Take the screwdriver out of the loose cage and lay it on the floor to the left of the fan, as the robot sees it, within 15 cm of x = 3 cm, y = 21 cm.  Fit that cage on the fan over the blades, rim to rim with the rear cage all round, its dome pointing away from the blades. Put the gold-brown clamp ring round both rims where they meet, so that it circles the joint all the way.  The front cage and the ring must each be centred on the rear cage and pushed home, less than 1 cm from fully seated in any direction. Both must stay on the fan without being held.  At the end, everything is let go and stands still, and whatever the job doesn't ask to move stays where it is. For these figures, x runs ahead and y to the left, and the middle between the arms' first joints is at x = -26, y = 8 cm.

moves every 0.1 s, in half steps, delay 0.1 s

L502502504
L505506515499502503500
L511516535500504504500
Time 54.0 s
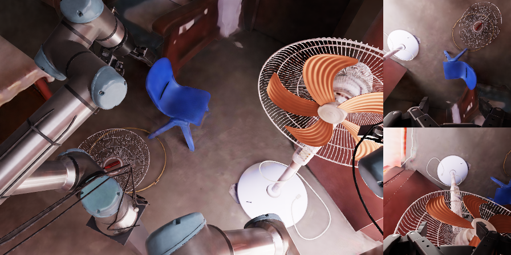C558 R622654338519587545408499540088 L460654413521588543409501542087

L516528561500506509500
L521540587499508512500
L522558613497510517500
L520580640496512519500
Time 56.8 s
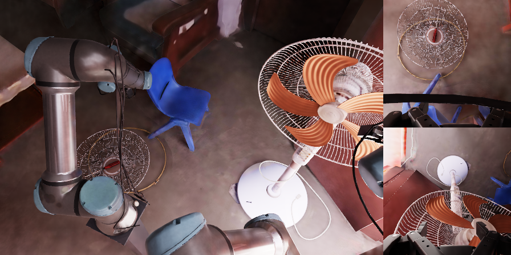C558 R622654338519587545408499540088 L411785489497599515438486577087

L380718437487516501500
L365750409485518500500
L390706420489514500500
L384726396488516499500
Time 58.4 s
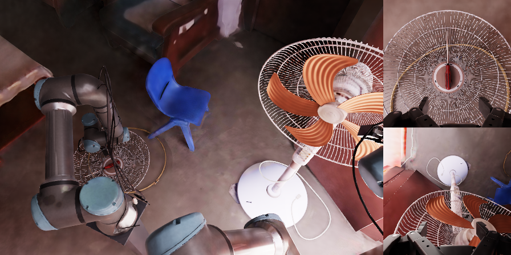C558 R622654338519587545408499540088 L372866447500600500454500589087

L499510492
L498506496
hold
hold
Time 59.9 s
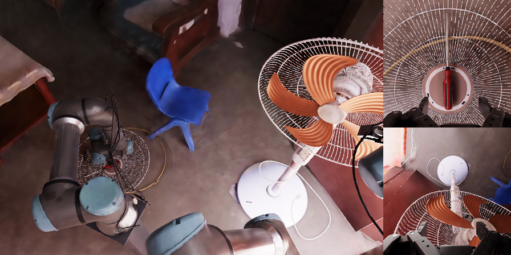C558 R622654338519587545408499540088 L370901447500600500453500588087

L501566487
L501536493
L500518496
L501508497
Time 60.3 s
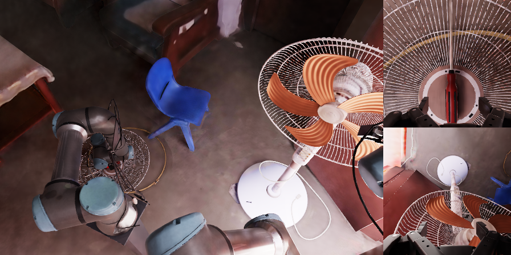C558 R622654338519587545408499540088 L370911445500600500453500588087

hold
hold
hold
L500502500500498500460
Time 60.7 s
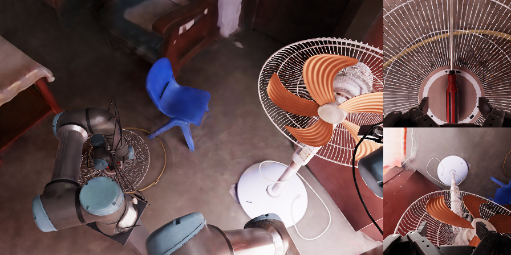C558 R622654338519587545408499540088 L370912445500600500453500588087

L500504500500498500460
L500506500500498500460
L500508500
L500508500500500500466
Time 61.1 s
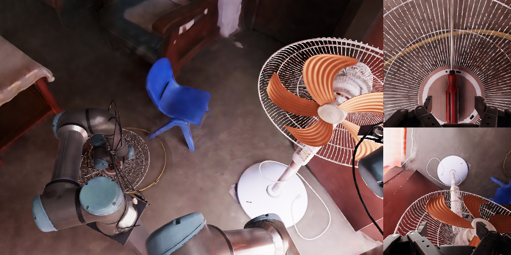C558 R622654338519587545408499540088 L370912445500600500452500588069

L500508500500500500480
L500506500500500500494
L500506500500500500494
L500506500
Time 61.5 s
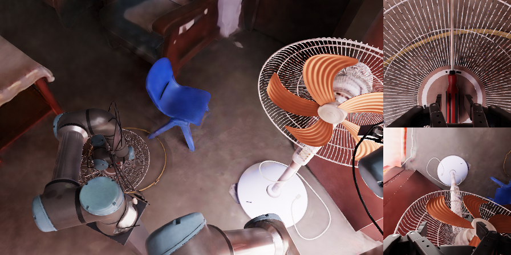C558 R622654338519587545408499540088 L370913445500600500452500588043

L500506500
L500506500
L500506500
L500506500
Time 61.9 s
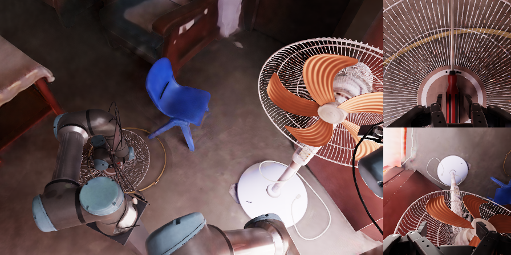C558 R622654338519587545408499540088 L370914445500600500452500588042

L500506500
L500506500
L500504500
hold
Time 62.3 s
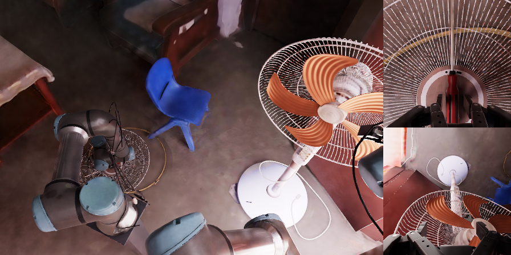C558 R622654338519587545408499540088 L370914445500600500452500588042

hold
hold
hold
L500500500500500500460
L500500500500500500460
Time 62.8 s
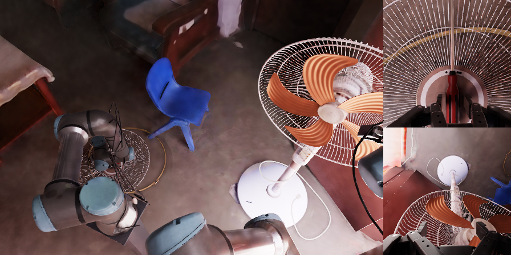C558 R622654338519587545408499540088 L370915445500600500452500588042

L500500500500500500460
hold
L500500500500500500469
L500500500500500500475
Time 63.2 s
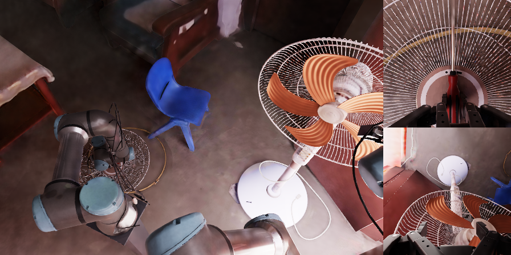C558 R622654338519587545408499540088 L370915445500600500452500588026

L500500500500500500475
L500500500500500500475
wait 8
L500460500
L502418499
L512384493
L523362488
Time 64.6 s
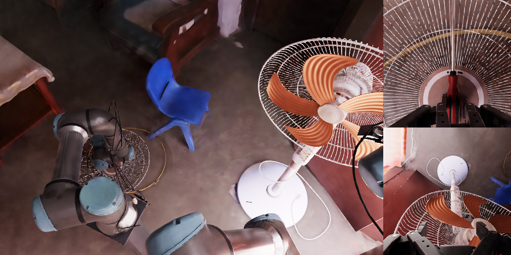C558 R622654338519587545408499540088 L370911444500600499452501588026

L543358474
L562360462
L575362452
L583364446
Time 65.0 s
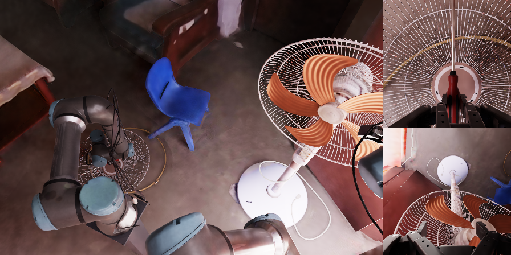C558 R622654338519587545408499540088 L374895441500600499452501588026

L587366444
L589366443
L590368442
L590368441
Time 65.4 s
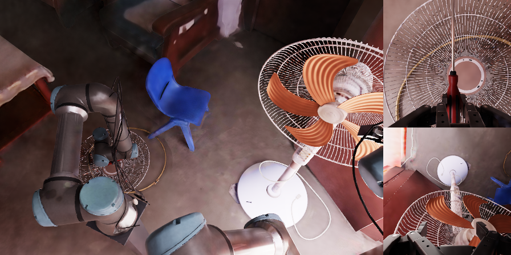C558 R622654338519587545408499540088 L385879434500600499452501588026

L570400456
L548430470
L526460484
L513478494
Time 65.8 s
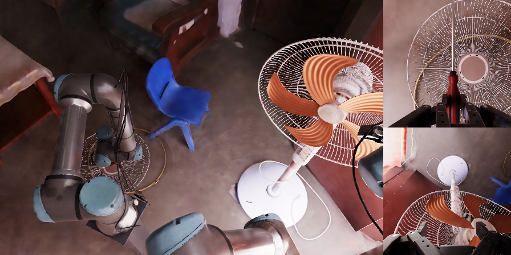C558 R622654338519587545408499540088 L393867428500600499452501588026

L506488499
L503492501
L503494501
L501496502
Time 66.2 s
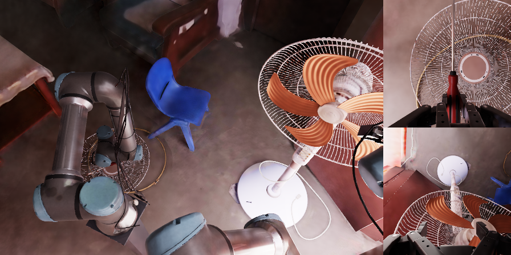C558 R622654338519587545408499540088 L395865428500600499452500588026

L501496502
L502498504
L502498504
L502498504
L502498504
L502498504
L501498502
L499498503
hold
L506500504500502500490
L527506506500510500490
L558516512500522500490
L598530514500536500490
L638546511500550500490
L678558507500564500490
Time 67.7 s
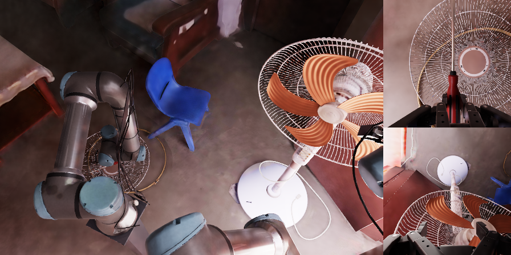C558 R622654338519587545408499540088 L401866429500600500459500591026

L712568496500578500490
L742578478500590500490
L691562477500572500490
L704568456500580500490
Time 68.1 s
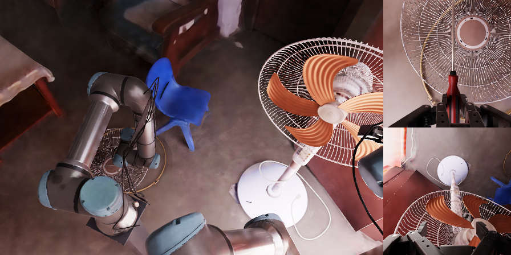C558 R622654338519587545408499540088 L425874430500600500488500599026

L715574433500588500490
L737586404500602500490
L690570416498582501490
L692574391498590501490
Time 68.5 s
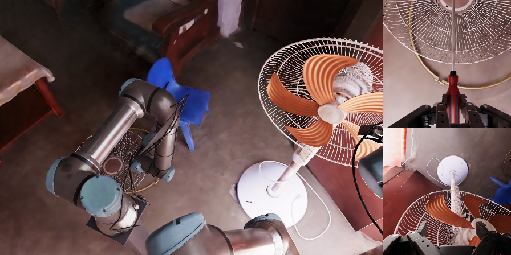C558 R622654338519587545408499540088 L451882424500600500524500597026

L689578368498594501490
L693584338500606500490
L648568365500586500490
L638570347500590500490
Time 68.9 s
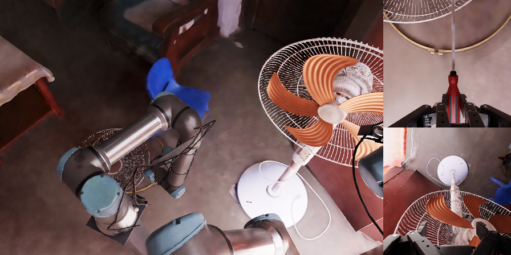C558 R622654338519587545408499540088 L475891409500600500559500581026

L621570335500592500490
L614574318500600500490
L600576307500604500490
L580572309500602500490
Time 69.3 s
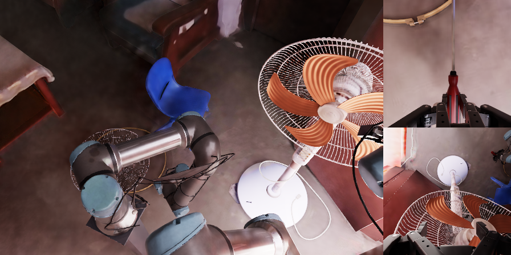C558 R622654338519587545408499540088 L491900390500600500585500552026

L558566319501594502490
L540558338501584502490
L523548363501572502490
L511540392500558500490
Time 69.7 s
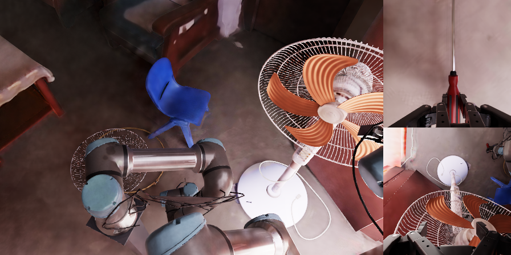C558 R622654338519587545408499540088 L500908368500600500599500515026

L504528424500542500490
L500518452500528500490
L499510472500516500490
L498506486500508500490
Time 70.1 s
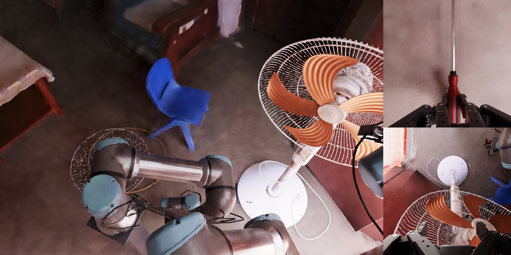C558 R622654338519587545408499540088 L501912357500600500600500495026

L498504495
L497502497
L496502500
L496502500
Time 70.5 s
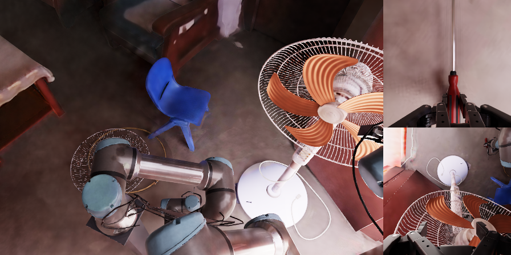C558 R622654338519587545408499540088 L501912356500600500600500492026

L496502500
hold
L497504499
L498504501
L498506501
L498506501
L498508501
L498508501
L498508501
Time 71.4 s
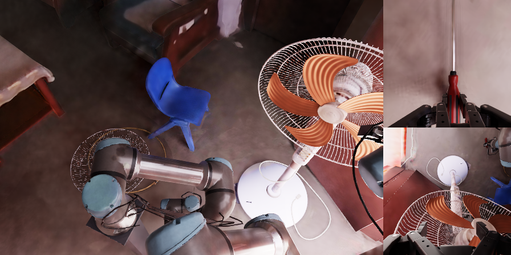C558 R622654338519587545408499540088 L501913356500600500600500492026

L498508501
L498508501
L498508501
L498508501
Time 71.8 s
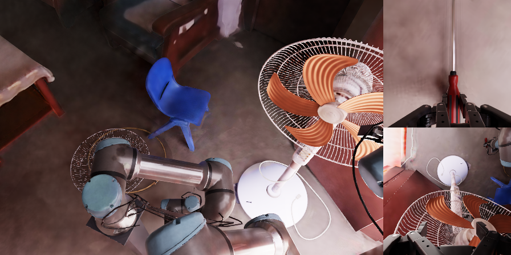C558 R622654338519587545408499540088 L501914356500600500600500492026

L498508501
L496508502
L496508502
L496508502
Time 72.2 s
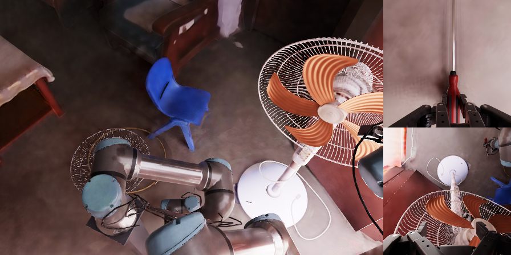C558 R622654338519587545408499540088 L501915356500600500600500492026

L498506501
L498506501
hold
hold
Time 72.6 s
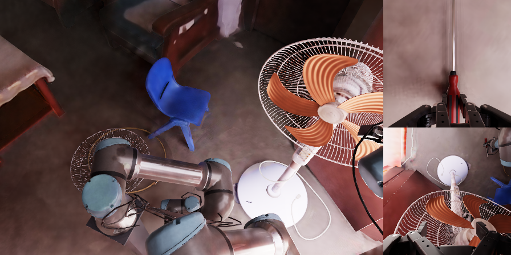C558 R622654338519587545408499540088 L501915356500600500600500492026

hold
hold
hold
R488500497 L498500501500500500520
R478500494502504499500 L498500501500500500520
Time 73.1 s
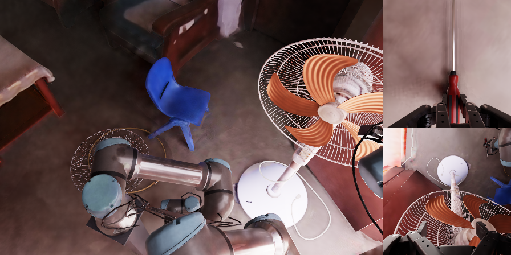C558 R622654338519587545408499540088 L501916356500600500600500492026

R465500491 L500498500500500500520
R458500490504506498500 L500498500500500500520
R453500488504506498500 L500498500500500500517
R453500488504506498500
